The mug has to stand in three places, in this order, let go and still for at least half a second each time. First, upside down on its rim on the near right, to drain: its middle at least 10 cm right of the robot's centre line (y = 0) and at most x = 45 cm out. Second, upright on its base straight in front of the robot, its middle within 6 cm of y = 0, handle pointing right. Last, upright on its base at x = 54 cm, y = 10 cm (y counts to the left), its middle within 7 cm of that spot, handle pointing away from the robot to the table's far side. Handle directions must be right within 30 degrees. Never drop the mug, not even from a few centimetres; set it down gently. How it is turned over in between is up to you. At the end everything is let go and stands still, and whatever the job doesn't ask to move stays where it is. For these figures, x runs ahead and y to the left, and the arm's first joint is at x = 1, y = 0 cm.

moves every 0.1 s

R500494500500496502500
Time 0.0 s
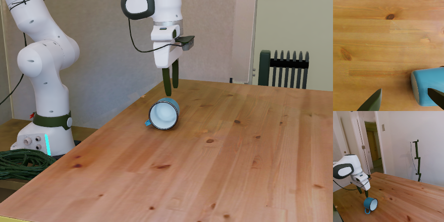C518 R502598596507600502475503403085e388494626

R499489500501491504500
R499485500501484506500
R500483499501479509500
R500485497500476510500
R501487496500474511500
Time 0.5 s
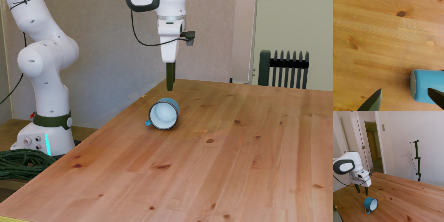C518 R500593596499600503495503400085e390493625

R501489496499474511500
R501490495499474512500
R501491495498474512500
R501491495498474512500
R501492495497474511500
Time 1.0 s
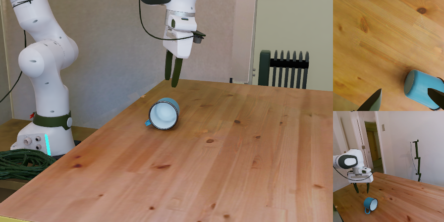C518 R500590596486599498526502403085e396493622

R500493495497474511500
R500493495496474510500
R500494495495474510500
R500494496494474510500
R499495496493474510500
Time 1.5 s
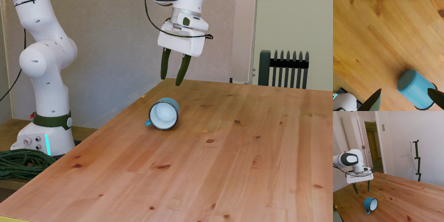C518 R500589594477596487555501416085e400492621

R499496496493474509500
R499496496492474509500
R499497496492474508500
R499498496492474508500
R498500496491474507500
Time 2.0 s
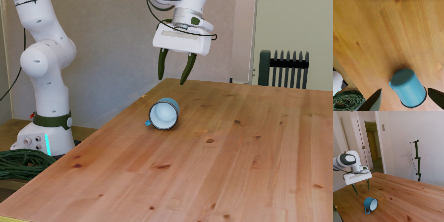C518 R500589594476592470578500438085e402492621

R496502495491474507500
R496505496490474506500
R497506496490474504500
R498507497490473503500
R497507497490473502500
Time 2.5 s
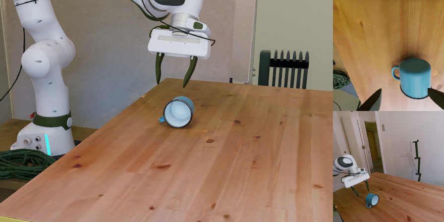C518 R500592593479586454592502462085e401492622

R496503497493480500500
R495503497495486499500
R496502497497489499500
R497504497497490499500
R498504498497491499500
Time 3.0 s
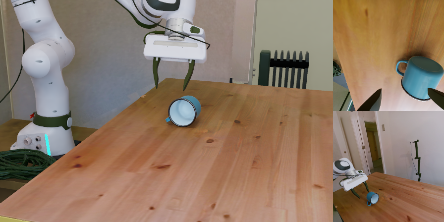C518 R500595592487583445598502479085e398493623

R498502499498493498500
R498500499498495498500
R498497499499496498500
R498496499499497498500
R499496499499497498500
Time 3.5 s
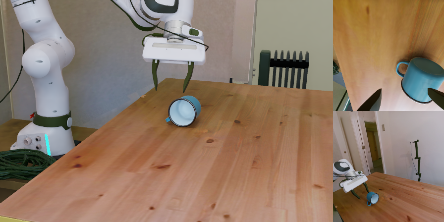C518 R499596592488582444598502482085e398493623

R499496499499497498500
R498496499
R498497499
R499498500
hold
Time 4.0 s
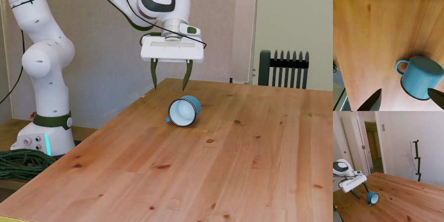C518 R499595592491582443599500485085e395493623

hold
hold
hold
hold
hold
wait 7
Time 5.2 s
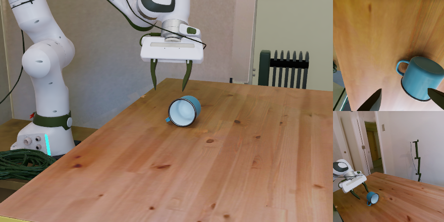C518 R499595592491582443599500485085e395493623

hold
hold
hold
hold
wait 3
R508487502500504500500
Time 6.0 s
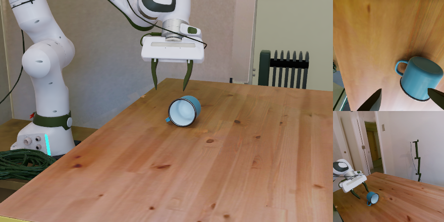C518 R500595592492582443599500485085e396493623

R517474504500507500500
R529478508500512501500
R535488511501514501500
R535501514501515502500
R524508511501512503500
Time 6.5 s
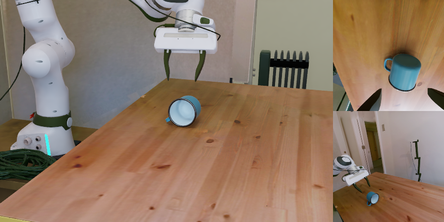C518 R510588594488581443597498476085e405493622

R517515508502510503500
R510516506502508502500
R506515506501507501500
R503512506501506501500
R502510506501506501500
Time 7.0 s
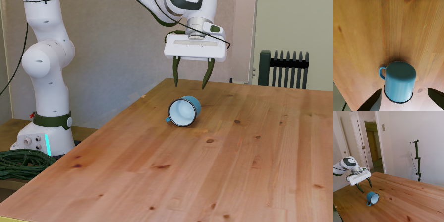C518 R515594595483582445595500470085e416494620

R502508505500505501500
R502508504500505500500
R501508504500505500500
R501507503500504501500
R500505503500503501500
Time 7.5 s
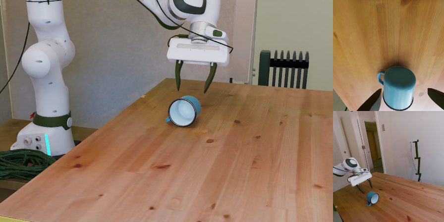C518 R517598596481582446594500467085e420495620

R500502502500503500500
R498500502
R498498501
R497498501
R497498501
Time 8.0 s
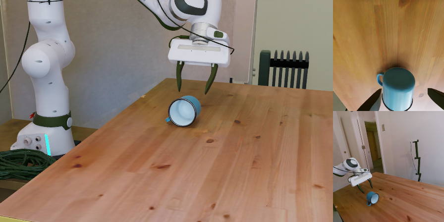C518 R517598596481582446594500466085e421495620

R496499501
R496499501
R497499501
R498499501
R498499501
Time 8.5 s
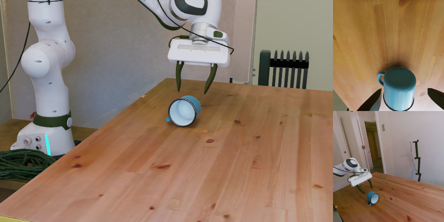C518 R517598596480581446594500465085e421495620

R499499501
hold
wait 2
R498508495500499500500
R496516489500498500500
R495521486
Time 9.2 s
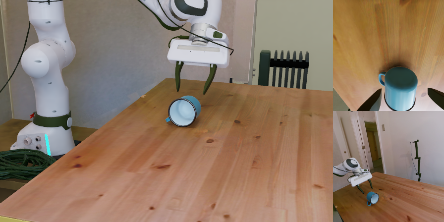C518 R516599595479582446593500464085e421495620

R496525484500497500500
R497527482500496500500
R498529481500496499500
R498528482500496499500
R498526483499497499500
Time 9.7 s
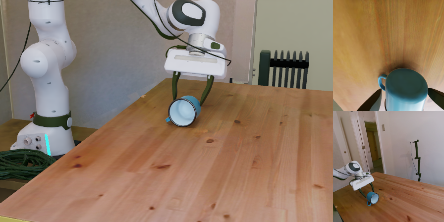C518 R513607590478582447593502464085e422495618

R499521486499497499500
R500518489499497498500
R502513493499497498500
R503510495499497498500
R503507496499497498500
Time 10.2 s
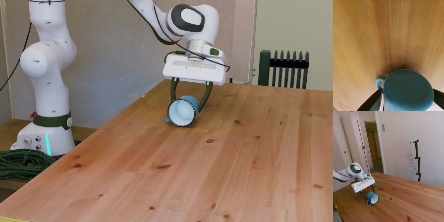C518 R512610588478582447594502465085e423495618

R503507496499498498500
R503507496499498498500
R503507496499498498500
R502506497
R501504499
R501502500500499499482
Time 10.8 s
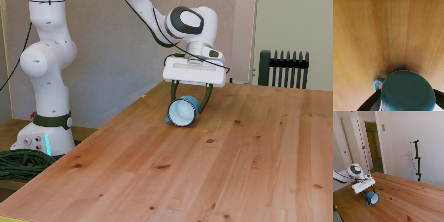C518 R513612587480582446594501466083e423495617

R501500501500499499482
R501500501500499499486
R501500501500500500486
R500500501500500500486
R499484501502500499490
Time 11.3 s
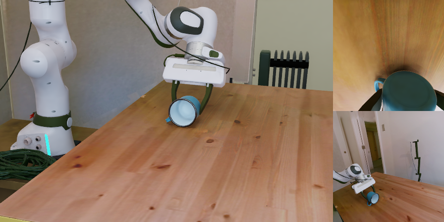C518 R513612587481582446594500467082e423495618

R499469500503500499490
R497462498509500497490
R494458496514500496490
R490461492520499494490
R487466489523499492490
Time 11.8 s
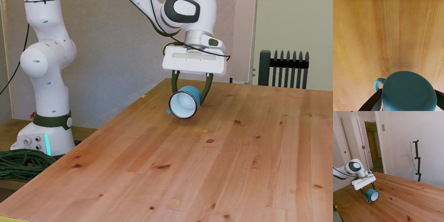C518 R513603586484589457594500465082e415494618

R482473485526498491490
R479478483526498491490
R478482483527497491490
R478485484527497490490
R480487485527497489490
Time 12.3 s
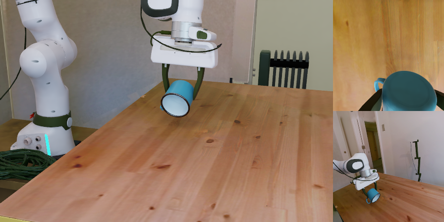C518 R507598578494599489593501464082e402492617

R481488486527497489490
R482489486526497488490
R482490486526497488490
R482491486527497488490
R481491487527497489490
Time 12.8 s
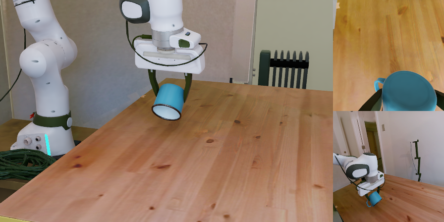C518 R500597570508597521593501463082e397493613

R483491487528496489490
R485491487528496489490
R489492485528496488490
R493493483527496488490
R495495482527496488490
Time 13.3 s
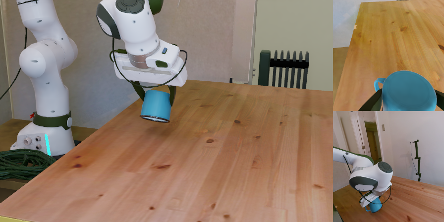C518 R492598566518585549593502462082e399493608

R497496482527496487490
R499498482526496488490
R500500482524496488490
R502502483521496489490
R504503485518496489490
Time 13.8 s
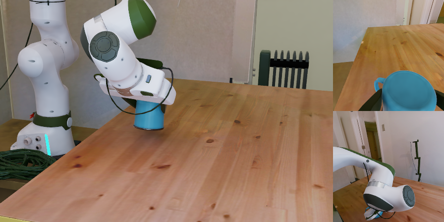C518 R487601560527564572593504462082e415496600

R506504488514496490490
R507504491511496491490
R509499494508497492490
R510496496506497493490
R510494497504497493490
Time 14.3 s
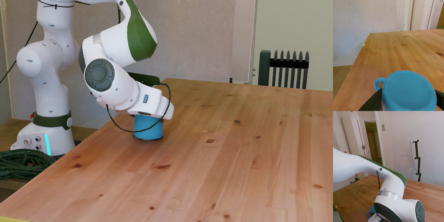C518 R486606558528555579593505464082e426501593

R509494498503498493490
R509496498502498493490
R509498498502498493490
R509499498502498494490
R509500498502498494490
